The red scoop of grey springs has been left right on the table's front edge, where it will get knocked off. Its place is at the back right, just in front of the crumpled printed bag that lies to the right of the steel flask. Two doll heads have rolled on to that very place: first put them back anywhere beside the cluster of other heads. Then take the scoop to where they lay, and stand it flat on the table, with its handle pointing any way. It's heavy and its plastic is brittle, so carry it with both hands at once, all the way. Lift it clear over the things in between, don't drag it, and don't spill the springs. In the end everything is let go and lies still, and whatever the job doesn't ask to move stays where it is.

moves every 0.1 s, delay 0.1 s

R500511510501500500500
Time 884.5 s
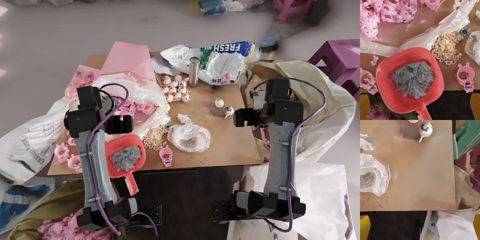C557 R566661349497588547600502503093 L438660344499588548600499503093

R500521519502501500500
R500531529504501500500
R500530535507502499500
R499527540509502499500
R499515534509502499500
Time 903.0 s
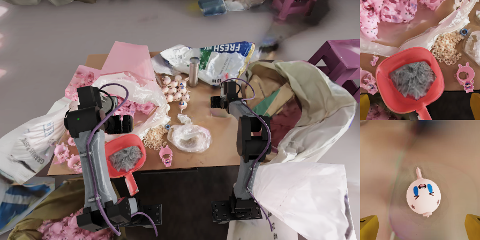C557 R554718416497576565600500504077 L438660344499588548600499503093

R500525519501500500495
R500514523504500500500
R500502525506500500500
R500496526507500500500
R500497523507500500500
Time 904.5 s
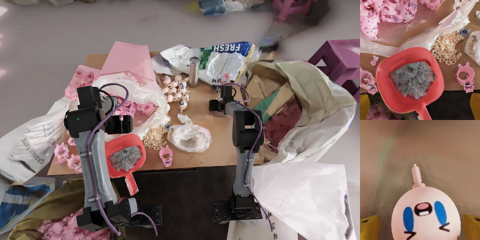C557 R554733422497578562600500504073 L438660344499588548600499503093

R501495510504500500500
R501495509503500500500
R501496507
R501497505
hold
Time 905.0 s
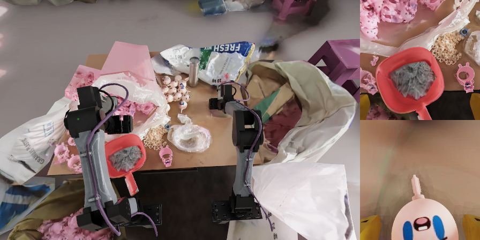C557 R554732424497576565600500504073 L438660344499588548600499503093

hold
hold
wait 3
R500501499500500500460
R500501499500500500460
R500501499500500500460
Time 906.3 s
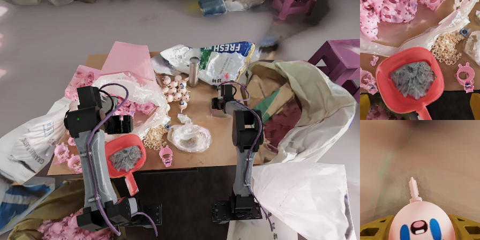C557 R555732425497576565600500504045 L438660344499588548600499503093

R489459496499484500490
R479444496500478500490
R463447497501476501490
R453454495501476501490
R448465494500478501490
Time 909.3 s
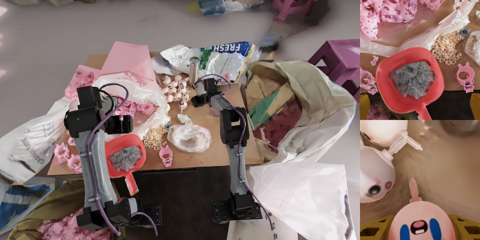C557 R522732431466576556585500552045 L438660344499588548600499503093

hold
R502500500
R502501500
R502501500
R502501500
R502501500
R502500500
R502500500
R502500500
hold
R501500500499500500524
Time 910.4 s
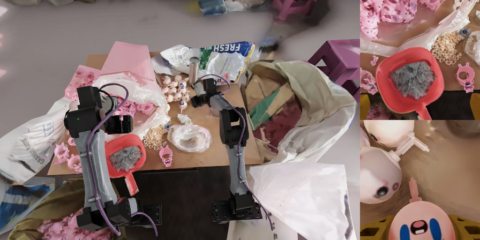C557 R521732430465576555585501553045 L438660344499588548600499503093

R501500500499500500524
R500500499499500500521
R500501497
R500502497
R501502497
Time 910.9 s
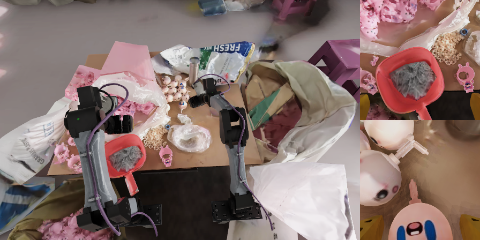C557 R521731431464575555585501553067 L438660344499588548600499503093

R502489497 L497504498501499500500
R502475496 L493508495502497499500
R501460494 L490512493503496499494
R500444494 L489510492505495499494
R500434494504500501500 L492506495507497500500
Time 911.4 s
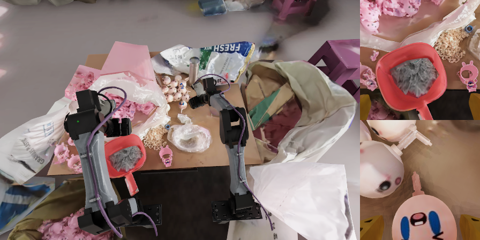C557 R521732429465579551585503553067 L435664342498589546600498508090

R494426489505501501500 L491507496508497500500
R489424483505501502500 L490509496508497499500
R485430478503502502500 L489511496508496499500
R476444470501502502500 L488511496508496499491
R471459464499503502500 L488511496509497500491
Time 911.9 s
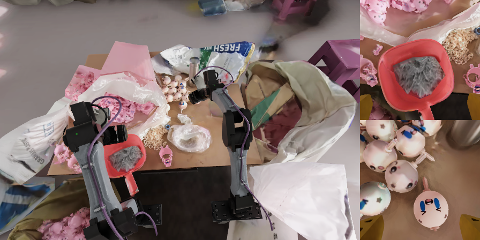C557 R518712424463577552584503554067 L430670337495587549598496517084

R471470460497504501500 L488511496509497500495
R473477459496505501494 L488511496509497500495
R476478461497507501494 L488510497509497500495
R477477462498507501500 L488510497509497500500
R477475462499508501500 L488511497509498501495
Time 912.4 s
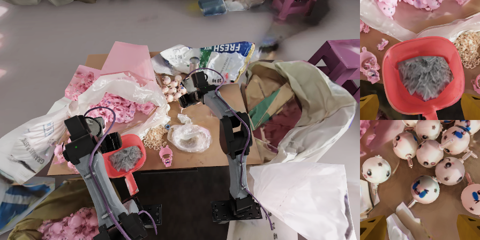C557 R505709411461580546583508556062 L425677334492585552597493525076

R476474463500508501500 L488511496509498501495
R476476463499508501500 L488511496509498501500
R477478463499508501494 L488510497509498501495
R478480463499508501494 L488511497509498501495
R479482463499508501500 L488511497509498501500
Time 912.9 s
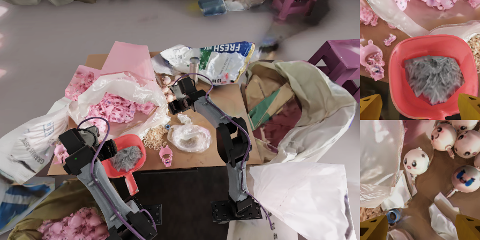C557 R492705397461581543583512554058 L420684330489582556594490533068

R479483463499508501500 L488512497510497501494
R478483464499508501500 L488512498510497502494
R479484464499509501500 L489512498510497502500
R479485464499509501495 L489511499510497502494
R480487464499509501495 L489512500510497502494
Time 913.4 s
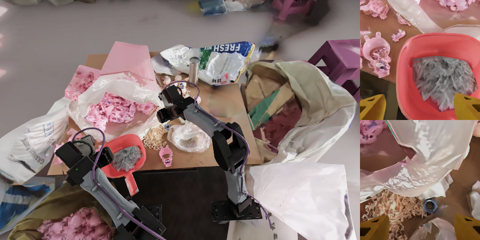C557 R479705384461583539584515553055 L415692326485579559590486541061

R480487465499509501500 L490512500509497502500
R480488465499509501500 L491513501509497502495
R480488466499509501500 L491513501509497502495
R480488467499509501500 L491514501509496502500
R480493469499509502494 L492514502509496502495
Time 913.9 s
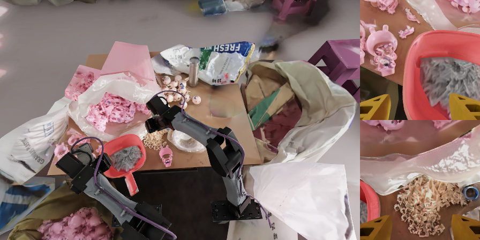C557 R466706369461585535584518550052 L411700323482577562587483547052

R480497473500509502494 L493514503509496502495
R481500478500509502500 L494511504509496502500
R486502485501508501500 L495506505509497502500
R490507491501508501500 L495503505508497502500
R492511496501508500500 L496501505507497502500
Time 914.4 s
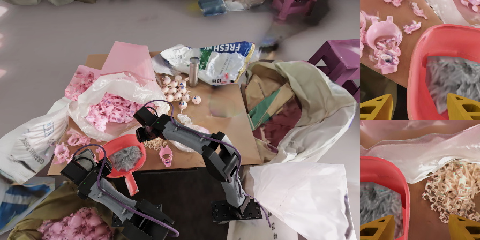C557 R456706358460586532585522548046 L410708323479574564584480550048

R493512498501507500500 L497502505507498502500
R492511499502507501500 L498502504506498502500
R492508500503506501500 L498501504506498501500
R492505501504506502500 L498500504505499501500
R493506501504505502500 L498499504505499501500
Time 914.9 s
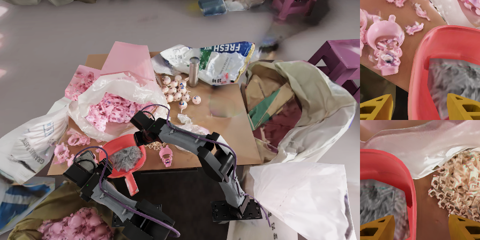C557 R454711355462587531586522545046 L409710323477572565583479552048

R493507501503505501500 L499500503505499501500
R494508500503505501500 L500502503505499501500
R496508501503505501500 L500501503504499501500
R497504502504505501500 L500498503504500501500
R498502504504505501500 L499496503504500501500
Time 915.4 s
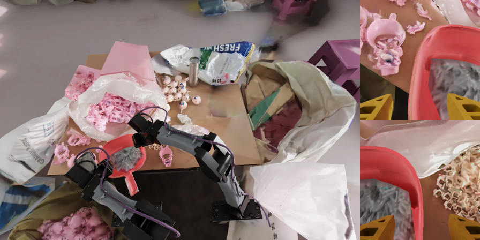C557 R452713354461587530587523544046 L409712323476571566582478553048

R499502504504505501500 L499496503504500501500
R499502503504505501500 L500496503504500501500
R499502503504505500500 L500496503504500501500
R500501503503504500500 L500497502503500501500
R500499503502502500500 L500498502
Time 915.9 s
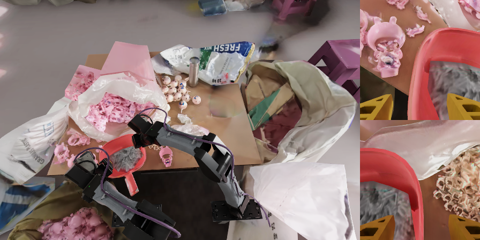C557 R452713354462586533588522543046 L409711323475570567582478553048

R501500503
hold
hold
hold
hold
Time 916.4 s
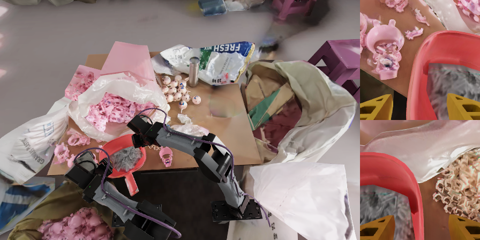C557 R451713355462586535588522542046 L409710324475569568582477553048

R498508500500500500493 L499509500500500500491
R496515500500500500493 L498515501500500500491
R494519500 L497519502500500500495
R494519500500499500494 L495516503500500500494
R493515499500499501494 L494512503500500501495
R493510499 L495509503
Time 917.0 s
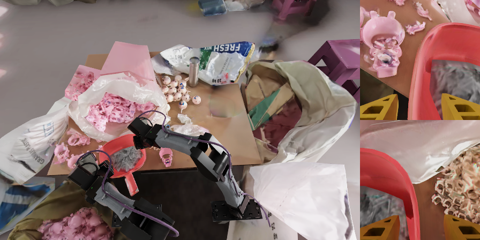C557 R451719355463586534589521541036 L409716324475569568582477553036

R492508499 L496509503
R493509498 L496508503
R493510498 L497510503
R494510497 L497509502
R495507497 L498506502
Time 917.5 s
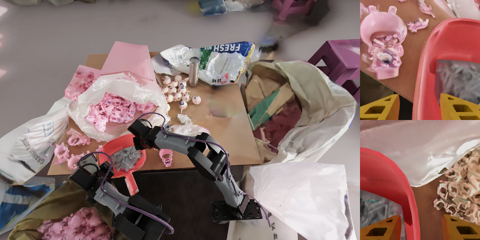C557 R450722356462586535588522542034 L408720325475568569582477553035

R496504497 L498504501
R497501497 L499502501
R497501497 L500503501
R497502497 L500504500
R498502498 L501504500
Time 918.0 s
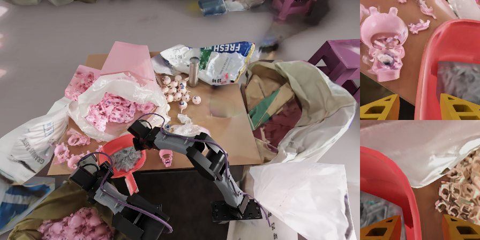C557 R449723356462586535588522542034 L407720325474568569582478553035

R499502499 L500504500
L500502500
hold
hold
hold
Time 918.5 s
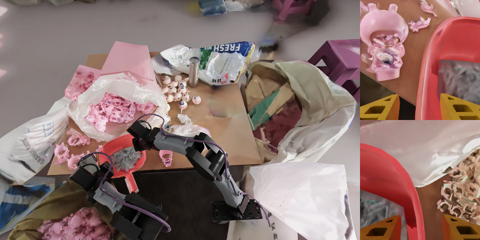C557 R449724355462586535588522542034 L407721325475568568582477553035

R500500500500500500466 L499500500499499500465
R500500500500500500466 L499500500499499500465
R500500500500500500486 L499500500499499500486
R502501500500500499494 L499500499499499500494
R502501500500500499494 L499500498499499500494
